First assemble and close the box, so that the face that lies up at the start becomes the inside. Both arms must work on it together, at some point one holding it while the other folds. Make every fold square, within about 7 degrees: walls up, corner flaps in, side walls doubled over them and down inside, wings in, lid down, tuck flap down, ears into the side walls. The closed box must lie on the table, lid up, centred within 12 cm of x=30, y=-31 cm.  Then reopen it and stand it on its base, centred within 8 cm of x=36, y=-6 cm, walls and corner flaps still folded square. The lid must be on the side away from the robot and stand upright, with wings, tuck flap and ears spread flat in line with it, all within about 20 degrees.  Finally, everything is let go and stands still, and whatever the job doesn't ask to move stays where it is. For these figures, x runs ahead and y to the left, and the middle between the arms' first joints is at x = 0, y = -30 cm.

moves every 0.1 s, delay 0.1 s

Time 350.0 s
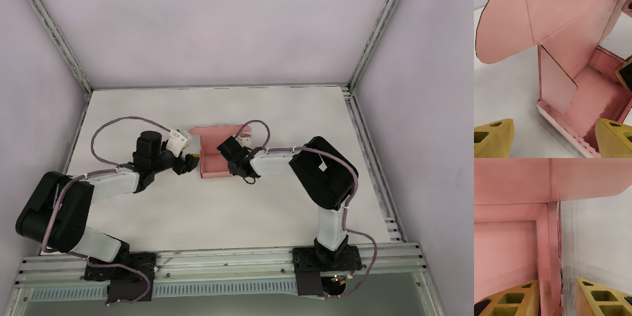C558 R501718378498582557600499505019 L460697376559551562573498432055

R500500500500500500494
hold
hold
hold
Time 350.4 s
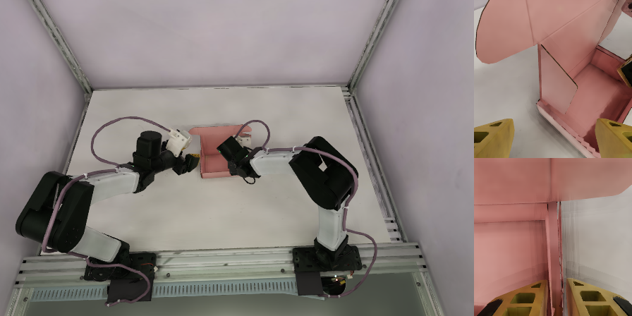C558 R501718378498582557600499505011 L460697376559551562573498432055

R500500500500500500489
R500500500500500500489
R500500499500500500495
R500500499500500500495
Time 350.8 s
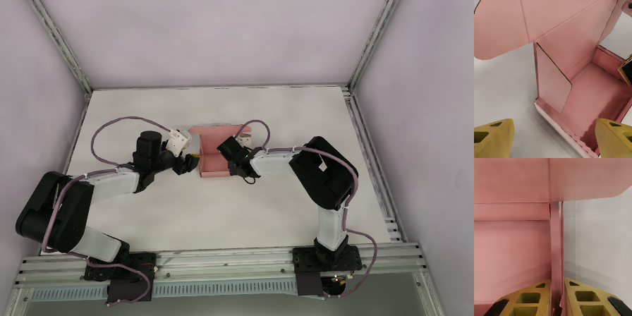C558 R501718378498582557600499505005 L460697376559551562573498432055

R500500500500500500495
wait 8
L504504506502500500500
L509508511504501500500
L513511517506501499500
L514513521507501499500
L515508524509501498500
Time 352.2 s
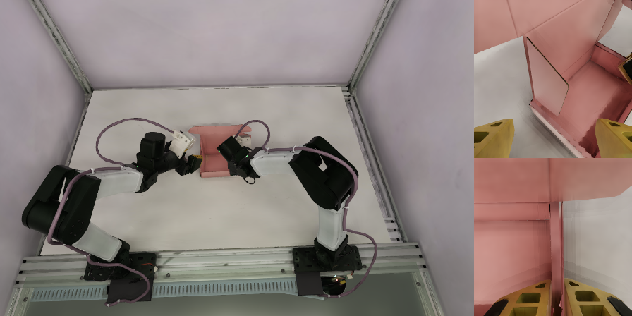C558 R501718378498582557600499505005 L462701377560551561572499430055

L516502527512502497500
L513495524511501497500
L510489521510501497500
L505485519509501498500
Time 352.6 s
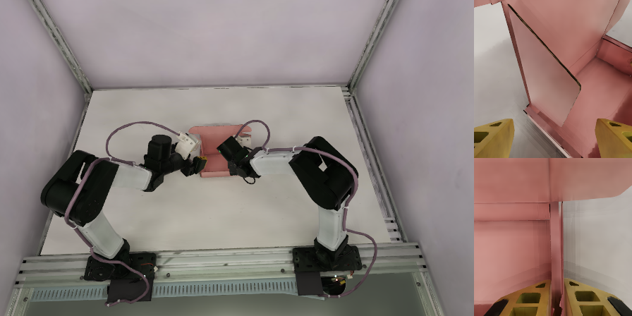C558 R501718378498582557600499505005 L465706380561550562571500430055

L502487519508501498500
L499491519506500499500
L497494518505500499500
L493495516504500499500
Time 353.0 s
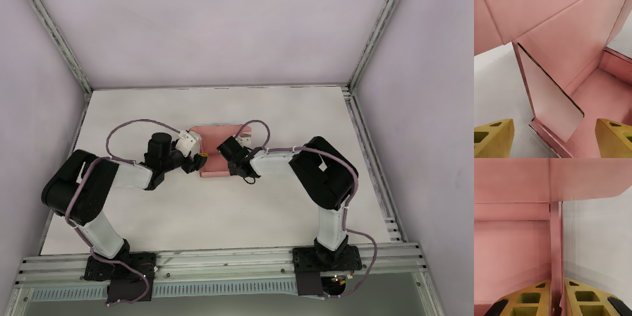C558 R501718378498582557600499505005 L465704383562547564571503429055

L490496514504500499500
L490497513503501499500
L491497511503502498500
L492498511503502498500
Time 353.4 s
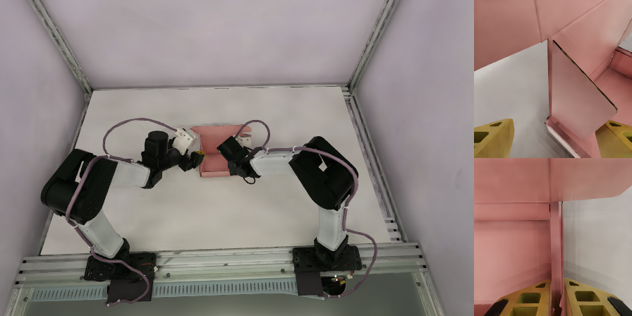C558 R501718378498582557600499505005 L462704385560546565572504431055

L493498512502503498500
L494499513502503499500
L495500515502503499500
L500500511502504499489
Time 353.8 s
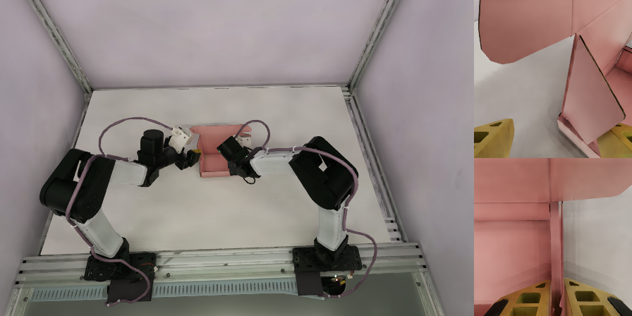C558 R501718378498582557600499505005 L459703386560545566572504431055

L504500507501505499489
L506499503501507500482
L508498502500507500487
L508499501500508500481
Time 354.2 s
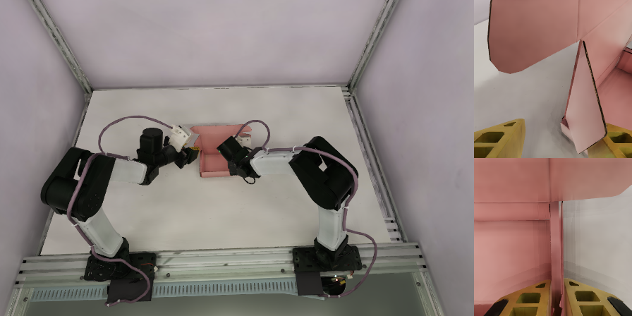C558 R501718378498582557600499505005 L460703387562545565570505429037

L509499500500508500488
L510498499500508500483
L511497499500508500488
L508496501500512500493
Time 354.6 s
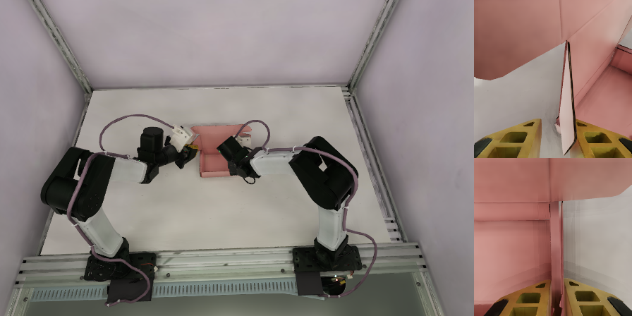C558 R501718378498582557600499505005 L461703386564546562567505426014

L507496503501517500500
L505496503501521500500
L501501503500522501500
L500507500498523502500
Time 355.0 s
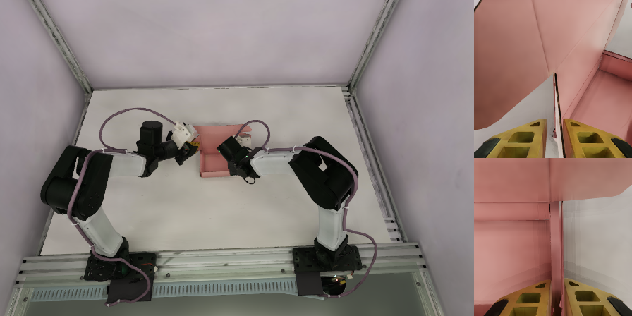C558 R501718378498582557600499505005 L462700387571545554557508418009

L501510497497524502500
L502510496496524501500
L501510495496524501500
L500510494496524500500
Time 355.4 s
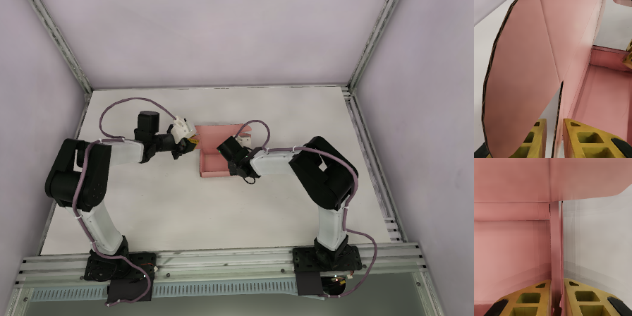C558 R501718378498582557600499505005 L463700389578547540540511409009

L499509493496524500500
L498509492495524500500
L498509491494524499500
L498510489494518498500
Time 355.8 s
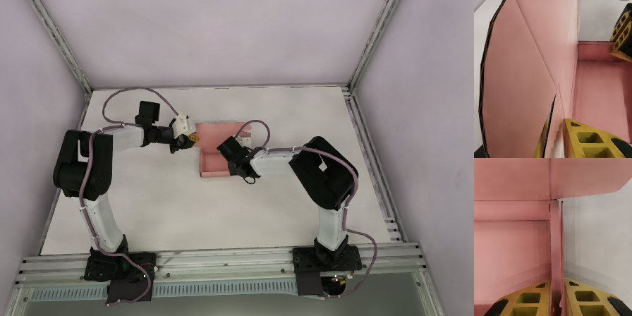C558 R501718378498582557600499505005 L463699391583550524519514403009

L497510486493512497500
L497509486492507496500
L498507491493504496500
L498506495494502496500
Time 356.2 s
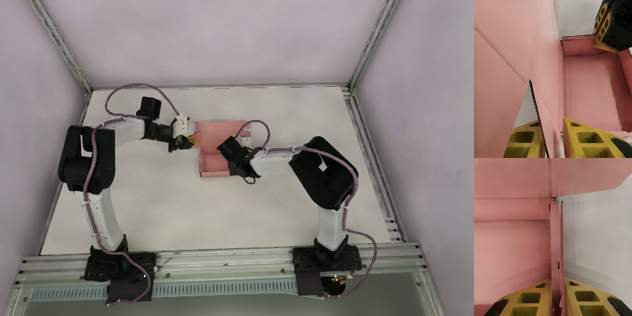C558 R501718378498582557600499505005 L463701389584552514508513401009

L498505497494502496500
L498504498495501496500
L499502498496501497500
hold
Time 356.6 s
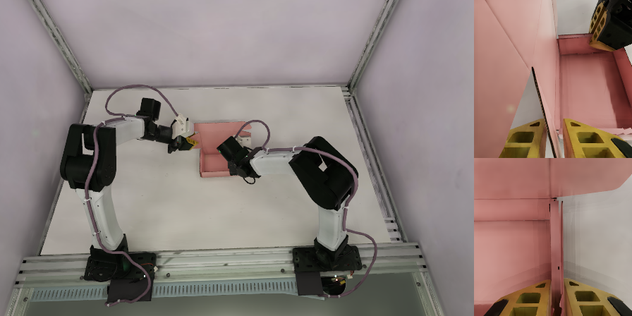C558 R501718378498582557600499505005 L462702389586550511507509401009

L501498500
hold
hold
hold
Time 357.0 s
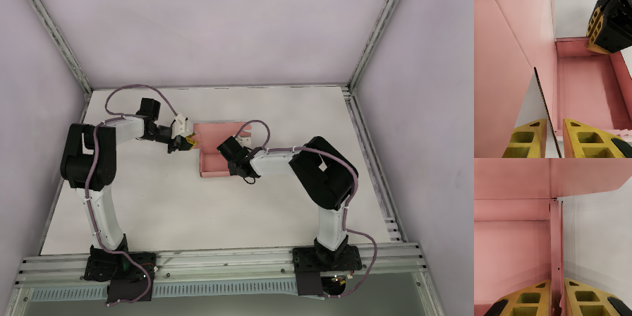C558 R501718378498582557600499505005 L462701388587549510507508401009

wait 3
L500501500499499501500
L499500500498499502500
L499500500498499502500
L499500500498499503491
L499501500498499503491
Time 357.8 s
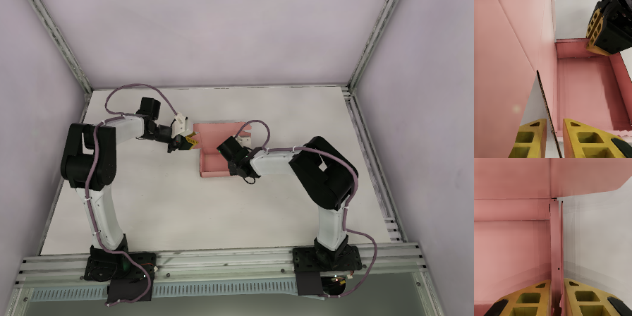C558 R501718378498582557600499505005 L462701389587549510507507401005

L499502499497499503500
L499502499498500502500
L499502499
L500502499
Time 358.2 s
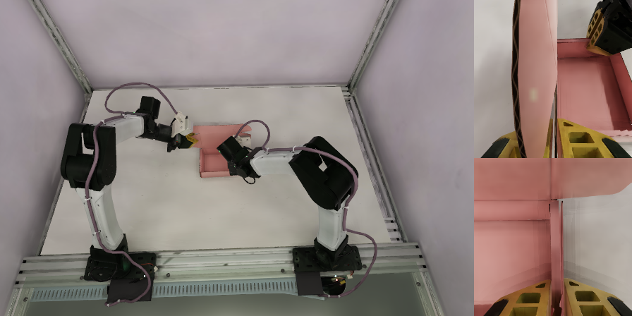C558 R500718378497582557600499506005 L462701389586550509507506400001

L500503499
L500503499
L500503499499500501514
L499503499499500501511
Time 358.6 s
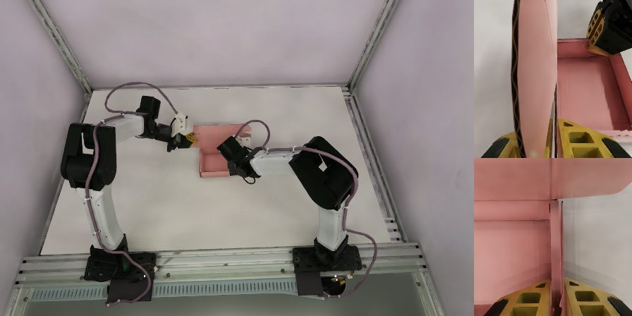C558 R500718378497582557600500506005 L462701389586550509507506400002

L500502500500500501507
L501498501
L502496502
L501496502
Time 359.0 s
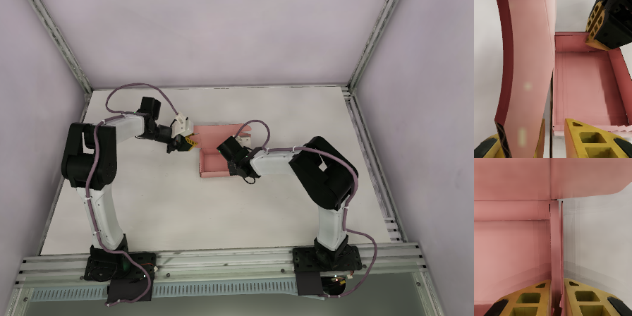C558 R500718378497582557600500506005 L461702388585552508508503400012

L501496502502500499511
L501496502502500499511
L501496501501500499506
L501496501
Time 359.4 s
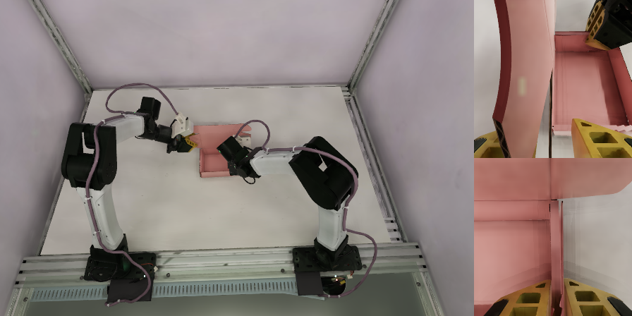C558 R501718378497582557600499506005 L461702388585553508508503400022

L501496501
L501496501
L501496501
L501497501
L491491500
L482486499
R500500500500500500514 L474480497
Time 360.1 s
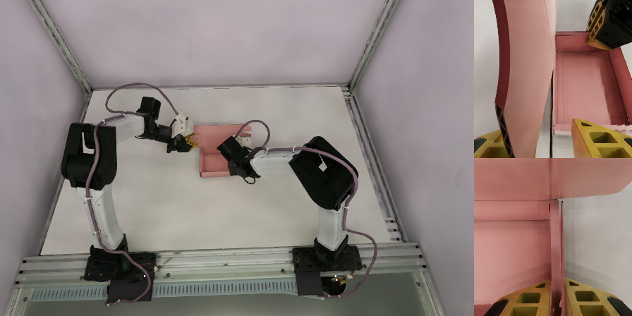C558 R501718378498582557600499505005 L461702388585552509508504400022

R500500500500500500505 L469476496
R500500500500500500512 L477479489495498503500
R500500499500500500506 L488484481489496508500
R500500500500500500515 L496488476485494512500
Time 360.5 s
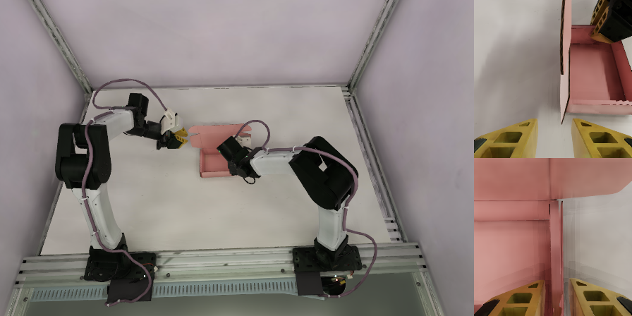C558 R501718378498582557600499505017 L453698389584553511510504401022

R500500500500500500511 L495493477483490516500
R500500499500500500505 L496497477482487518505
L495499477481485520505
R500489492 L493502476481483520505
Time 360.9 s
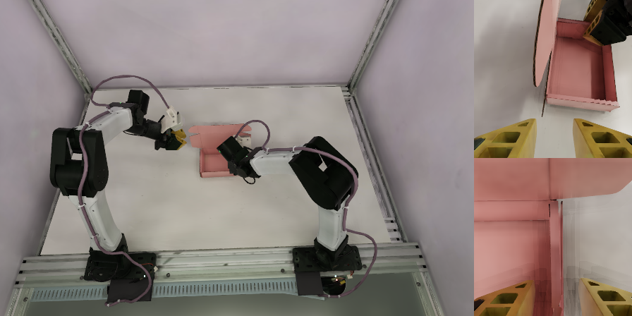C558 R501718378498582557600499505029 L452695385576564510518494402025

R500479484 L492506474482481520500
R501469478 L491507474483479520500
R499459475 L491509473484477520500
R510456480 L491510476486477518500
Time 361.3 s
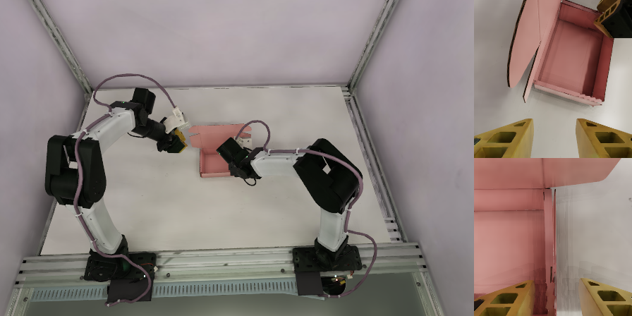C558 R502715374499583556600498505029 L453694380563576512535486407028

R524460485 L492511478488478517500
R530467489 L491510482491480515500
R535470494 L493510484493480514505
R536471498 L494509485494479514505
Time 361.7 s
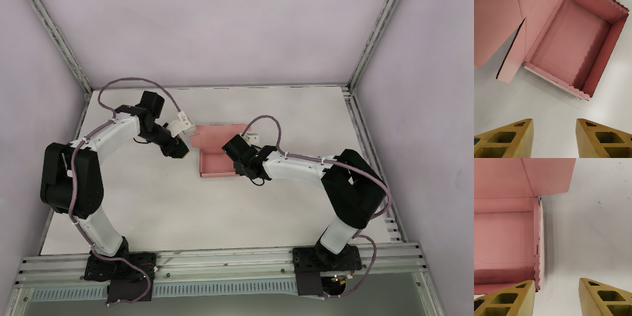C558 R507703371498581558600500503029 L454695375551585514552483416029

R533474498499497499500 L495508488496480513500
R531475501499495500500 L497507493499480512500
R531477504498494501500 L497508496500479511500
R528479505498494501500 L497507498502480510500
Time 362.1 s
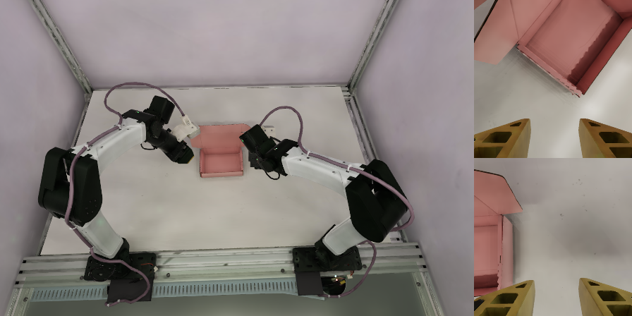C558 R520696373501581559600499500029 L456697371540590517566484427032

R528478507498493501500 L498506500503479510500
R525476508499492501500 L498505501504478510500
R523475509500492502500 L498504503505479509500
R509475507502492503500 L498505503507476508506
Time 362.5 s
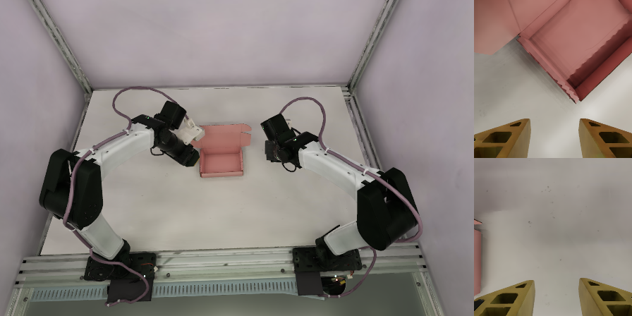C558 R532693376504583555600496498029 L459699370530593521578489438032

R496476505503492504500 L499506504509473508506
R489478505504492505500 L500506505510471508505
R488478505504493505500 L501505508512470507500
R488478505505494505500 L500506512514469505500
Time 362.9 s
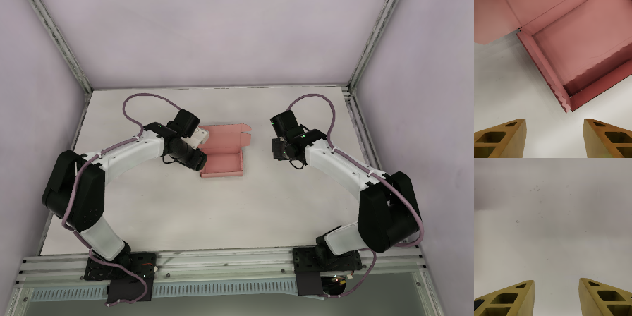C558 R536693376504584554600496500029 L463701369520593530589496454038

R489478506505495505500 L498509512514468504500
R491481505505496504500 L496511513514470503500
R494488503503497503500 L494512514514472503500
R497496501 L492514513512476503500
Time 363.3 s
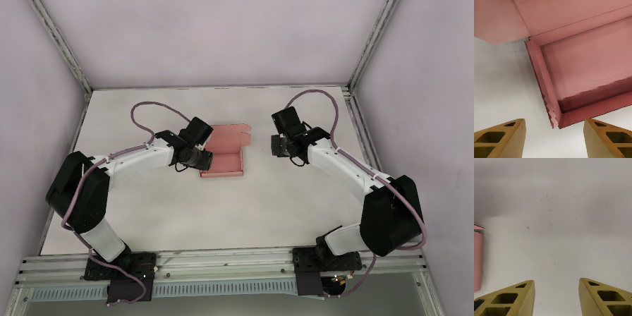C558 R534688377498582557600499504029 L466702370511590543597499477039

L492514512512478503505
L493512511512479502505
L494512511512480502500
L493510509511483503500
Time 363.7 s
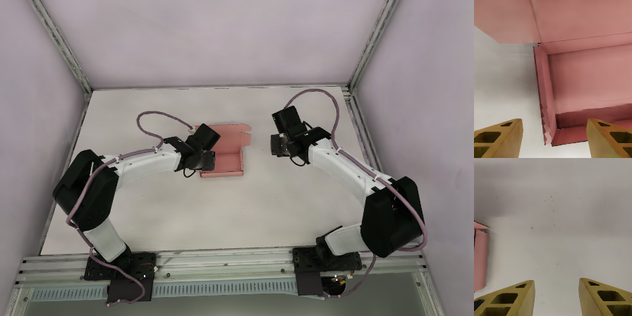C558 R533687377497582557600500506029 L467705372504586551600499494043

L490508508508488504500
L489506506506491504500
L488506505505493505500
L488507504505494505500
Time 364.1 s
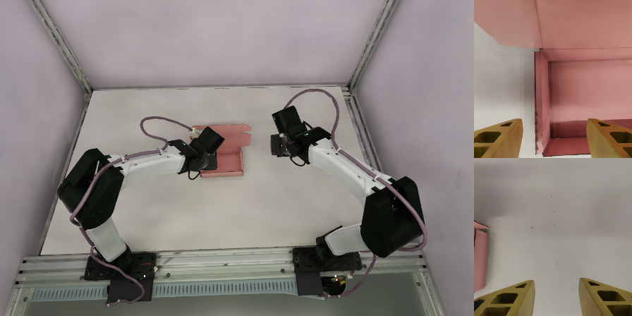C558 R533687377497582557600500506029 L468705373501584555600497502043

L488507503504495506500
L490506502503496506500
L494503502503498504500
L496500502502499502500
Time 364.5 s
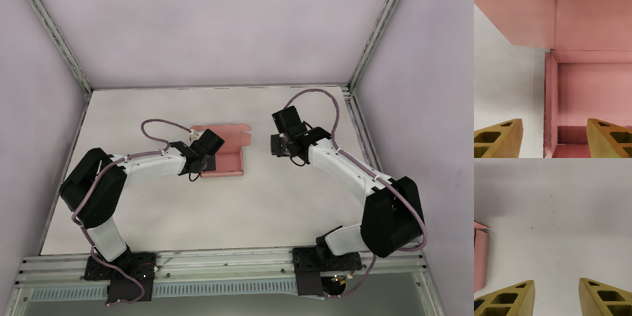C558 R533687377497582557600500506029 L466707374496582557600500506043

L498500501
hold
hold
hold
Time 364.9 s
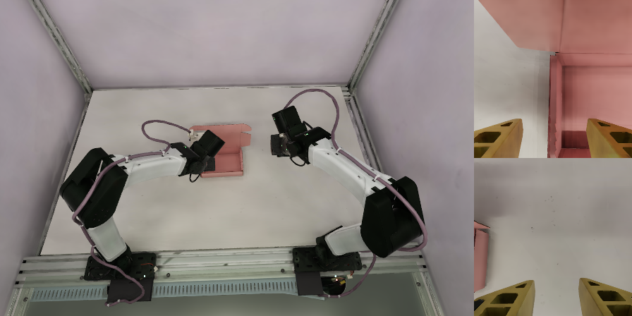C558 R533687377497582557600500506029 L465707374494581558600502507043

hold
L500505503
L500510506
L500515508
L500518508
L499518508
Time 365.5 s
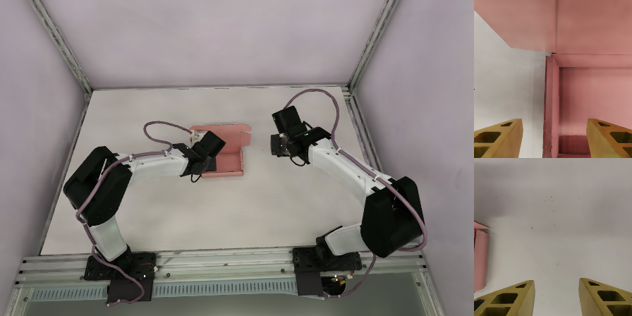C558 R533687377497582557600500506029 L466710375495581558600502507043

L498516507
L498514506
L498510504
L499509504
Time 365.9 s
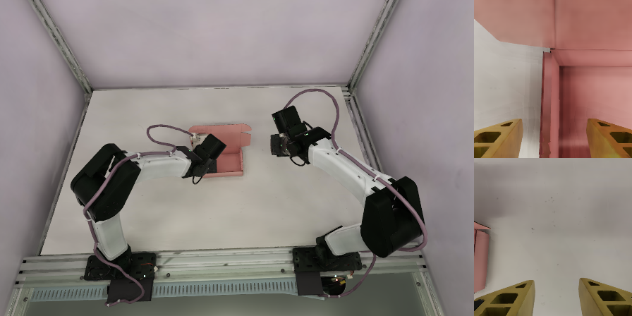C558 R533687377497582557600500506029 L466714376494581558600502507043

L498509504
L498511504
L497512503
L497510503
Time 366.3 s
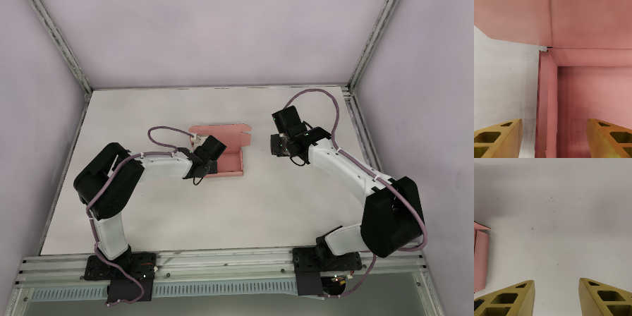C558 R533687377497582557600500506029 L466716377495581559600501507043

L497507503
L497505503
L497504502499501500490
L497504502498501501490
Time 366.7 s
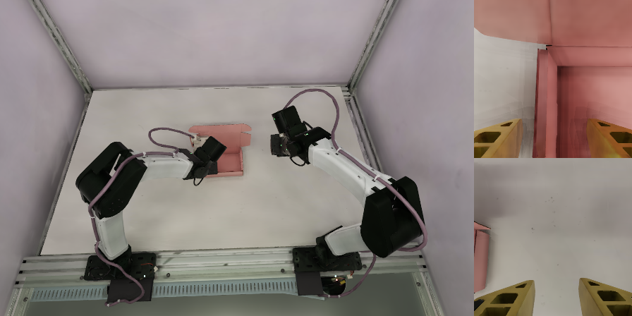C558 R533687377497582557600500506029 L467718377495581559600501507041

L497504501498501501494
L497504501
L498503501
hold
